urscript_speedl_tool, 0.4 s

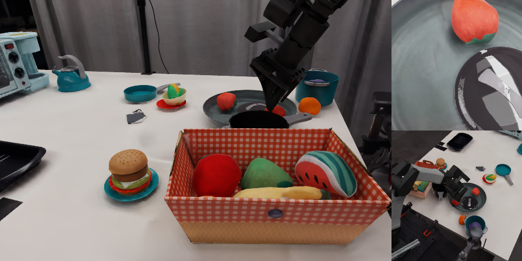R 186 246 577, -40 86 31, 62 0 79, 66. Camera 318, -2 48 88, 100 5 0

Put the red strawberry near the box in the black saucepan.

speedl(in_tool([-0.010, 0.000, 0.028, 0.00, 0.00, 0.00]), a=5)
rq_move(29)
